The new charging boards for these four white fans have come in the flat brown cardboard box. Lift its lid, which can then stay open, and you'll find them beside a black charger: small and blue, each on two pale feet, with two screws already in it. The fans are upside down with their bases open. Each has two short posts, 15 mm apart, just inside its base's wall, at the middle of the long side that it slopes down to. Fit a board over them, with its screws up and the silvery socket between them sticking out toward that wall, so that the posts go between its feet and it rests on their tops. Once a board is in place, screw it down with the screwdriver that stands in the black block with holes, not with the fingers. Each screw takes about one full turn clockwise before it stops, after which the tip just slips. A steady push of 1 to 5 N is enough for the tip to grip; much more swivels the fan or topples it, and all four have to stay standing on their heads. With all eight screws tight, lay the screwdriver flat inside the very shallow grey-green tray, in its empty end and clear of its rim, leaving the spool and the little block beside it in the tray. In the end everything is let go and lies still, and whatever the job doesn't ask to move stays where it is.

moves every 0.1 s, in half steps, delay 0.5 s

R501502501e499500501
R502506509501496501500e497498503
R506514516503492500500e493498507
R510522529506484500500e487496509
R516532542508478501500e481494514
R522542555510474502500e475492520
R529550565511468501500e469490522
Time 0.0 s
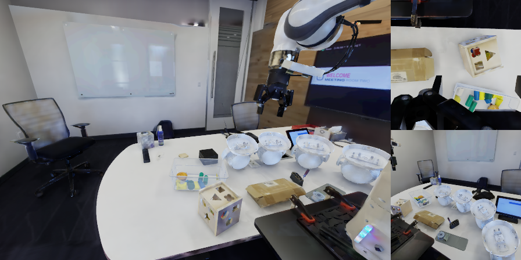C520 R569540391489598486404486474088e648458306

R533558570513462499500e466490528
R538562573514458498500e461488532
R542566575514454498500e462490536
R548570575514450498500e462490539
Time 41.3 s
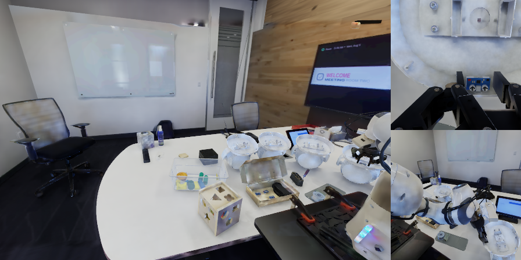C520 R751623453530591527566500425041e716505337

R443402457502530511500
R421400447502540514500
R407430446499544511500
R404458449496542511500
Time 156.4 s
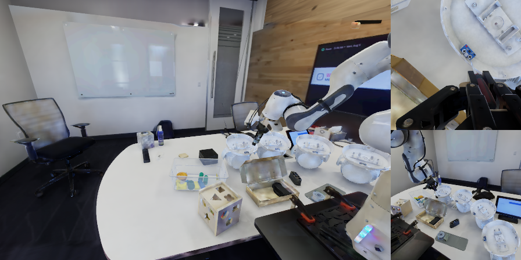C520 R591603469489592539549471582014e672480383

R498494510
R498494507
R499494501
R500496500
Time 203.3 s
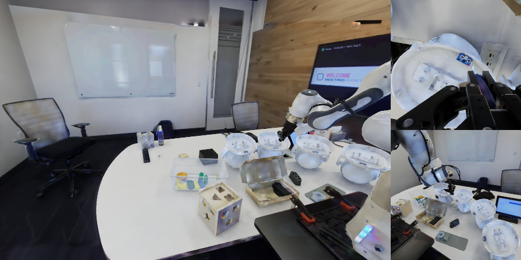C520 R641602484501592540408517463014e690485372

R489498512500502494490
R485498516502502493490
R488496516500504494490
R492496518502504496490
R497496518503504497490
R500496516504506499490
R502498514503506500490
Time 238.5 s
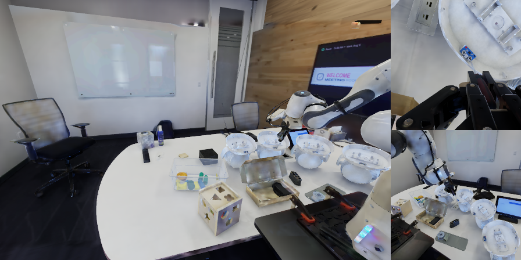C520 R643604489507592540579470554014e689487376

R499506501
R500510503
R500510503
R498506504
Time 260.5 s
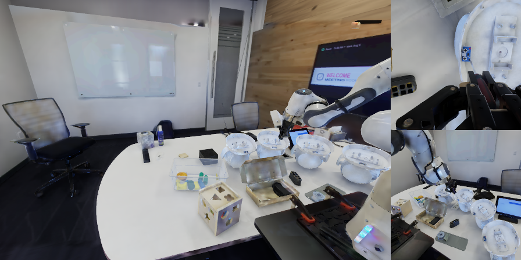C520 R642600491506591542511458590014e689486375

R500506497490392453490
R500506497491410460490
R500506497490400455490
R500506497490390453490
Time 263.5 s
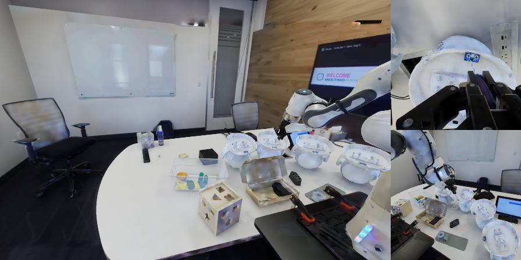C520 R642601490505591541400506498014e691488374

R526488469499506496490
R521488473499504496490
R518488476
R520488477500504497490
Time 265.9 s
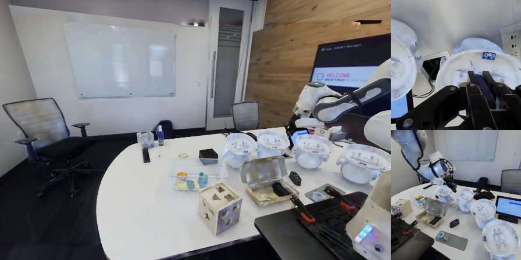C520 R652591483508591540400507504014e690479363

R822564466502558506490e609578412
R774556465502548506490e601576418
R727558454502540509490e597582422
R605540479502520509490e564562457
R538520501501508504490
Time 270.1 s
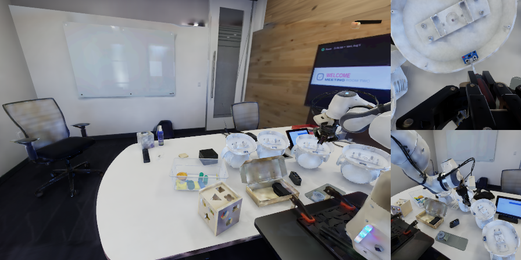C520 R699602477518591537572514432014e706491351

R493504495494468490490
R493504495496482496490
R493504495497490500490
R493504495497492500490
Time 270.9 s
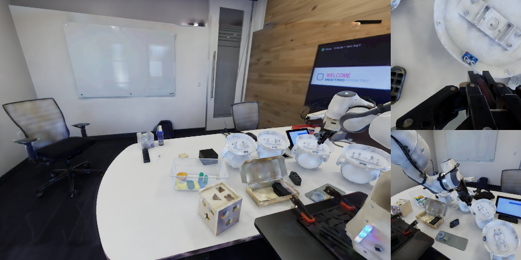C520 R699602477518591537596476513014e706491351

hold
hold
hold
hold
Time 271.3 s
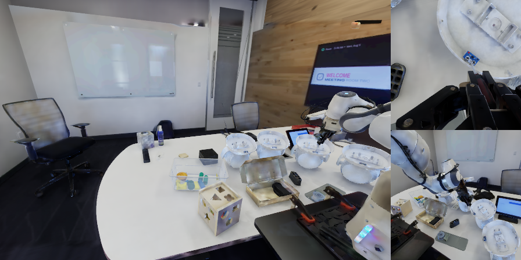C520 R698602477517591537595475516014e706491351

hold
R500502503e495494507
R499510508e486490520
R501512513e481486527
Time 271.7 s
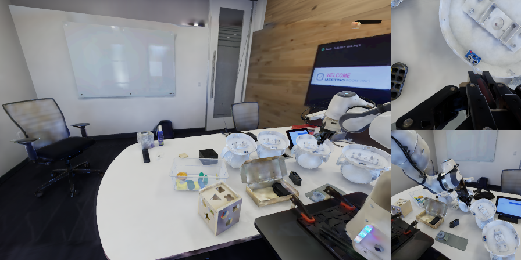C520 R698602476517592537596476516014e706491351

R502508514e483486526
R506498513
R508492512
R509492510
R508494509
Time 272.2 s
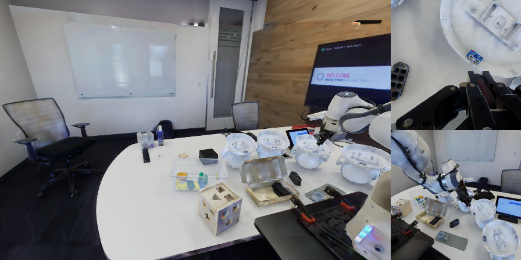C520 R698603476516592536596477516014e706491351

R508494509
R505494509
R504494507
R501496504
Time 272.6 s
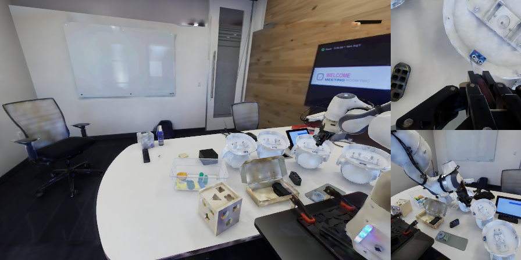C520 R697605477515592536596478516014e705490353

hold
hold
R499502496
R497502497
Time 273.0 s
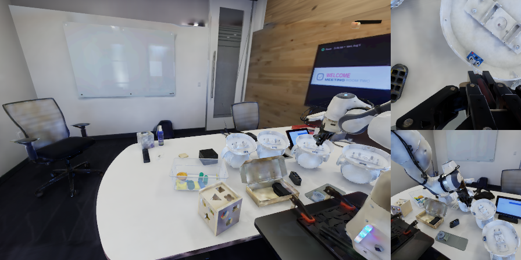C520 R698604478516592537596477516014e704489354

R497502497
R497502497
R497502497
R497502497
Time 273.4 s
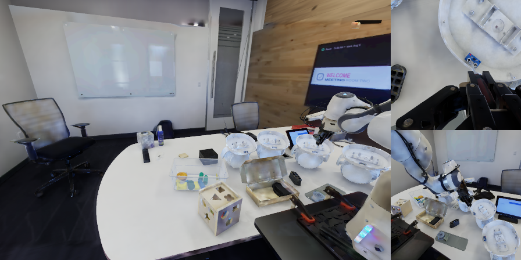C520 R698604478517591537596476516014e703489354

R497502497
R497502497
hold
hold
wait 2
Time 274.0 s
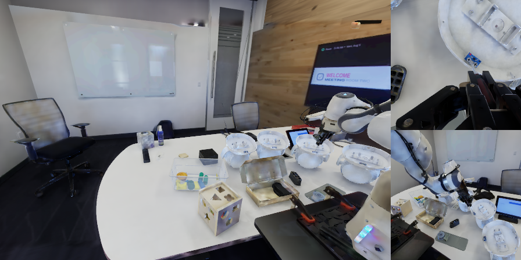C520 R698604478517591537596476516014e703489354

hold
R501504501
R501508504
R501508504
R500508506
R500506506
R498506507
R498504507
R498504507
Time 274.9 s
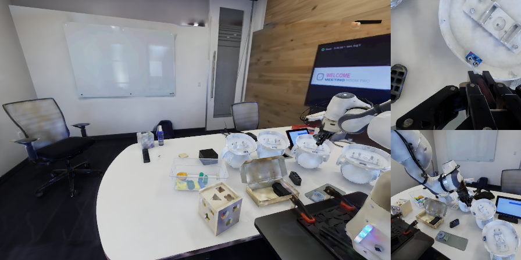C520 R698604478517592536596476516014e703489354

R498504507
R498504507
R498504507
R501502507
R501500507
R502498506
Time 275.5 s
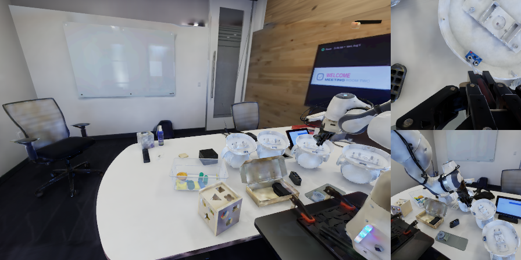C520 R698604477517592536596476516014e703489354

R504498504
R503498503
R504498502
R504498502
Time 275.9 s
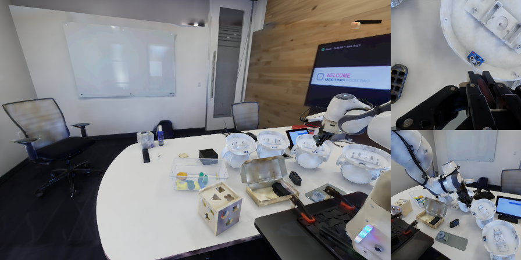C520 R698605478516592537596476516014e704490354

hold
hold
R503500500508542515490
R503500500515582532490
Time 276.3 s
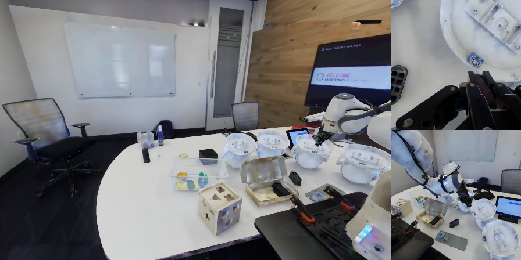C520 R698605478516591537596476516014e704490355

R501500499521614545490
R501500499524628551490
R501500499524632554490
R503500497525636555490
R503500497525636555490
R500500497525638555490
R500500497526638557490
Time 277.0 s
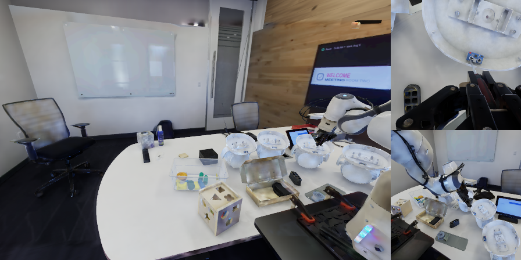C520 R698605478517591537597492476014e704490355

R500500497526638557490
R500500497526638557490
R500500497526638557490
R500500497526638557490
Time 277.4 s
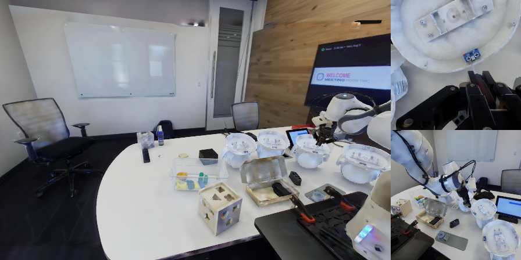C520 R699605478517591537557521421014e704490355

R499500496526638557490
R499500496526638557490
R498500494526636557490
R498500494526636557490
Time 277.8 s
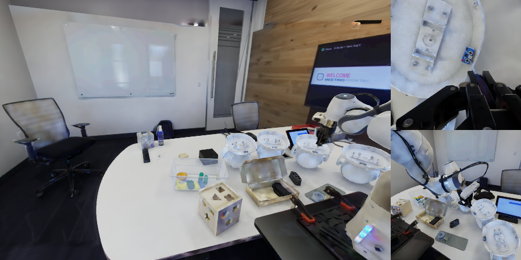C520 R699605478517591537484540410014e704490355

R498500494525638555490
R498500494525638555490
R499500493525638555490
R499500493525638555490
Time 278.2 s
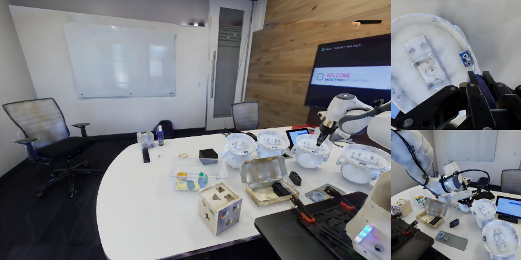C520 R699605478517591537420535451014e704490355

R499500493525640555490
R499500493525640555490
R499500493525640555490
R498500491525642555490
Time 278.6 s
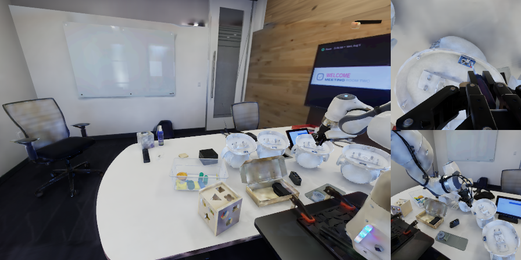C520 R699605479516591537402509520014e704490355

R498500491525642555490
R498498491526644557490
R501498492525646558490
R499500490517606541490
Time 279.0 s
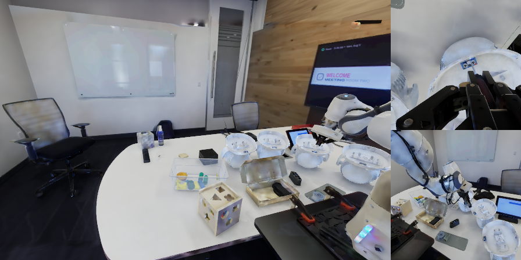C520 R699605479516591537440479577014e704490355

R499500490511566525490
R496476480504530510490
R490454471500514503490
R492458475497500497490
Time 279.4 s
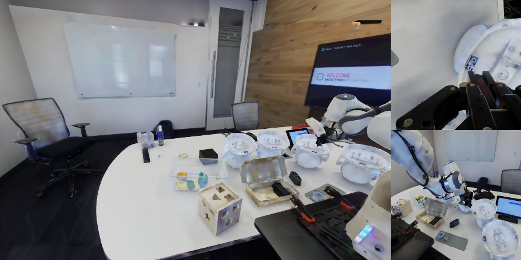C520 R699605479516591538509461591014e704490355

R492470475495490494490
R492492475492484491490
R491506478489478491490
R490508480491482492490
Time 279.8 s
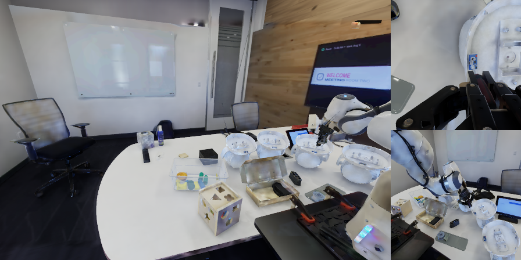C520 R699605480516591538546459579014e704490355

R493508480484446476490
R493508480477408462490
R493506480472380450490
R496506480469366444490
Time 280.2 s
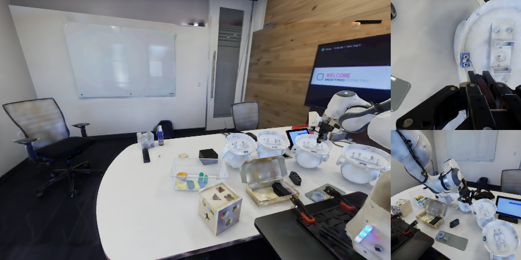C520 R698601480517590539543457580014e703488354

R496506480468360440490
R496506480470360441490
R496506480476396455490
R496506480476394455490
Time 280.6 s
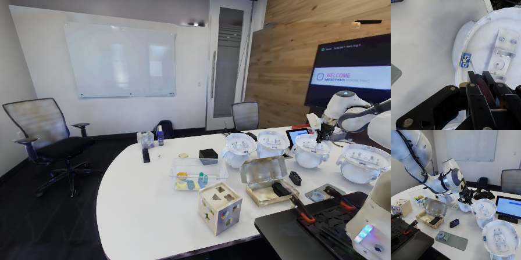C520 R698601480517590539514459590014e703488354

R497506481473384452490
R497506481471368446490
R497506481470360441490
R497506481476396457490
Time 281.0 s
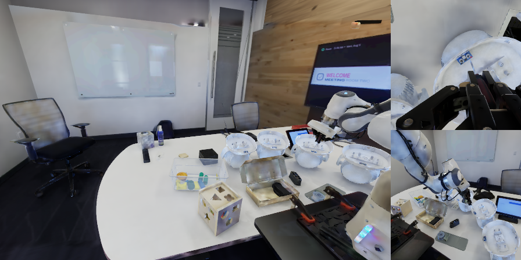C520 R698601480517591539446476580014e703488354

R497504481483436472490
R498504483488466487490
R498504483492482494490
R498504483493490495490
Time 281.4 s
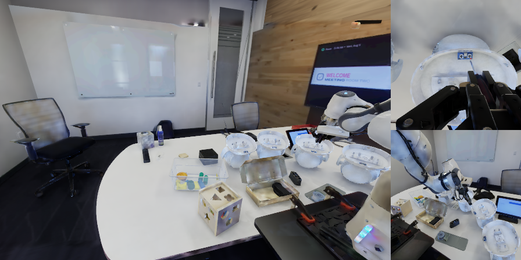C520 R698601480517591539408501539014e703488354

R498504483495494497490
R498504483495494497490
R498504483494496500490
R500502484
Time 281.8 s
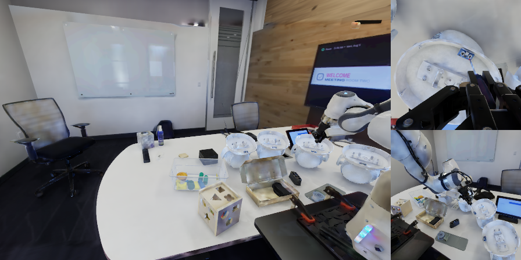C520 R697601480517591539401516507014e703488354

R498500489
R496498493
R496498496
hold
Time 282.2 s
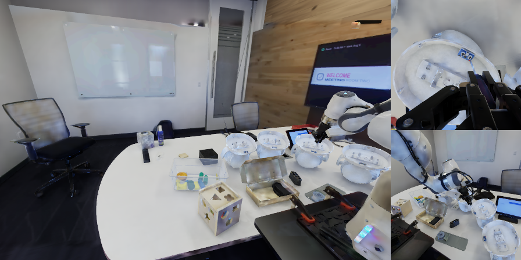C520 R697602479517591538402517503014e703488354

hold
hold
hold
hold
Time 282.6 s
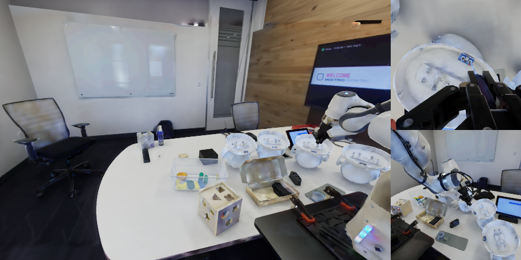C520 R698602478517591537402517502014e703488353

R504504504e498500507
R508514506500500497490e499504514
R512520508e499506517
R511518509e499506517
R508514512
R506508516
R506504516
R506504516
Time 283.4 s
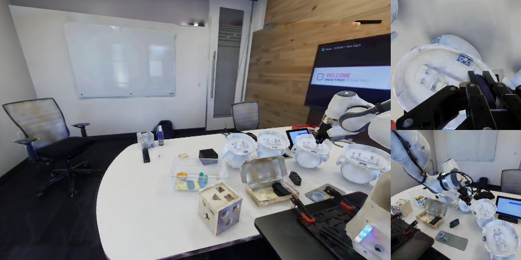C520 R697602477516592536401517503014e703488353

R506504516
R506504516
R503502513
R501500507
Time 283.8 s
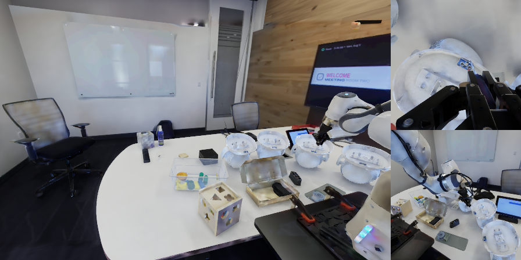C520 R698604476516592535401517503014e703488353

R498498504
hold
hold
R500504500
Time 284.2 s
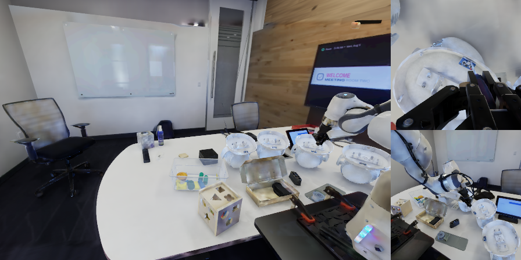C520 R699604478518592536402518502014e703489354

R501508501
R500508500
R499506501
R497504503
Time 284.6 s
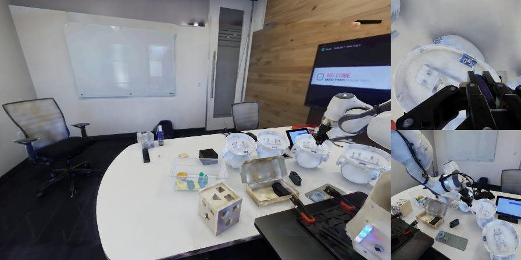C520 R699604479518591537402518502014e703489355

hold
hold
R495478494
R491456484
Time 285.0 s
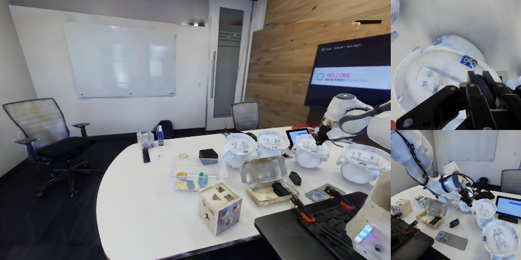C520 R699605479518591537402518502014e703489355

R491460487
R491470487
R492488485495500497490
R492498488495500497490
R492500491495500497490
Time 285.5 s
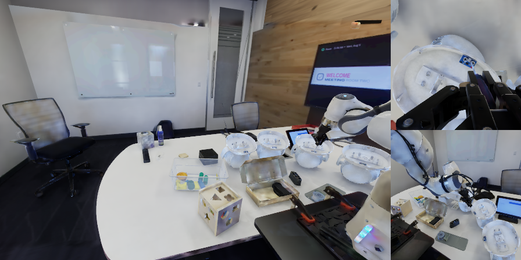C520 R698605479517591537402518502014e703489355

R493502493495502497490
R499502490495502497490
R504500489495502497490
R506498489495502497490
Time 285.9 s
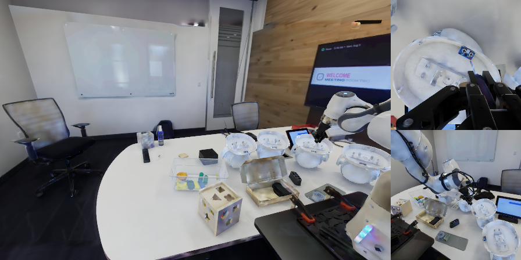C520 R697602481517591539402517503014e703489355

R506496489495502497490
R506496489495502497490
R506496489495502497490
R506496492495502497490
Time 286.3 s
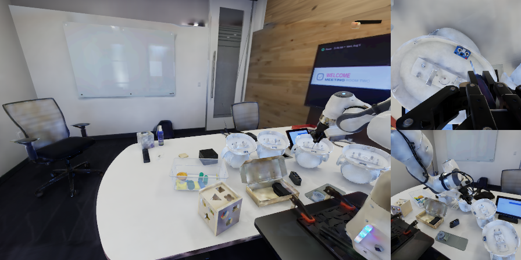C520 R696602481516591539401517502014e703489355

R505494493
R502494496
R497496497
R497498497
R497500497
R497502497
